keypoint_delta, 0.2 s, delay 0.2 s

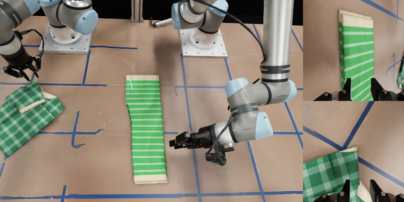R -455 718 514, 0 100 3, 85 -1 53, 32. L 137 736 238, -77 64 -1, -64 -77 -1, 32. Camera 810, 6 86 50, 100 -7 0

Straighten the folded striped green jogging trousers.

R488503509507499496499500493 L500500500503503500497496500
